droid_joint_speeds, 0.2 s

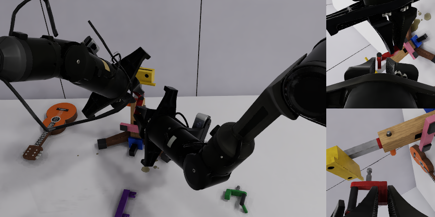R joints 48 111 -42 23 -58 104, 375 -3 164, 87 47 -17, -35 33 -88, 10. L joints -37 99 -70 -7 19 -58, 386 10 208, 53 -46 -71, -26 71 -66, 18. Camera -181 -3 618, 78 -6 -62, -8 -100 0

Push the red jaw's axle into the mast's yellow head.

[0.00, 0.00, 0.00, 0.00, 0.00, 0.00, 1.00, 0.01, 0.00, 0.00, -0.07, -0.01, 0.07, 0.83]
